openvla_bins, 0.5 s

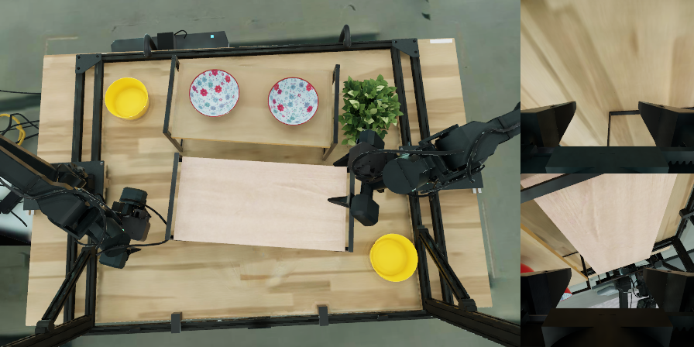R 157 17 776, -73 16 66, -22 87 -45, 80. L -301 149 956, 35 32 88, 23 -94 25, 80. Camera 1029, -1 -19 -98

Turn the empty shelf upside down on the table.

136 144 129 170 119 91 161 131 129 124 149 153 169 160
